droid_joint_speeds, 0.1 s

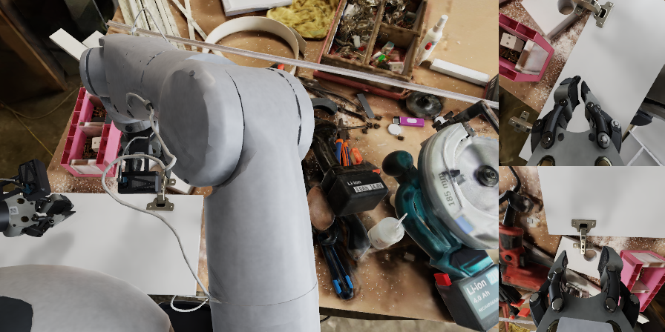R joints 37 -101 -51 -72 -98 -38 -64, 354 19 100, -32 -3 -95, -11 99 1, 60. L joints 118 -45 -104 -140 40 -32 -56, 264 189 71, 35 -57 -74, -85 -53 0, 0. Camera 102 -209 746, 41 4 -91, 9 -100 0

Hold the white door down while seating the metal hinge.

done
